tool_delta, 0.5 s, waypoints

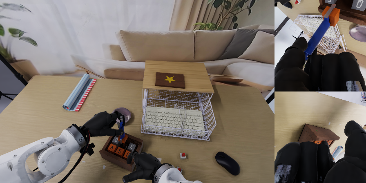R -29 607 174, -87 48 -12, -11 -43 -90, 58, tips -15 -110 213, -1 -180 209, -20 -127 106, -7 -125 94, 13 -116 90. L -60 509 304, 92 39 -9, 9 2 100, 17, tips -12 140 204, 4 159 197, -19 130 106, -5 129 94, 12 123 88. Camera 719, 0 72 70, 100 1 0

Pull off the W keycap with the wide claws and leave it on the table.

R500508481514498497501t500500500i500501500r500500500 L485490512507503500483t500500500i500500500
